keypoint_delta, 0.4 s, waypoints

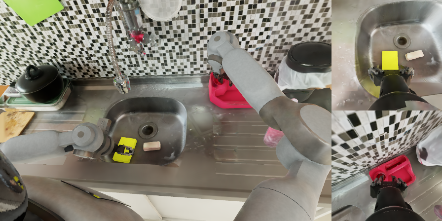R 185 645 642, 21 91 37, 83 3 -56, 38. L -297 789 414, 7 95 32, 97 0 -22, 102. Camera 704, -10 78 62, 99 13 0

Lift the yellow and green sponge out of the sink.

R500500500496500502504500497 L500501500451499512549499489
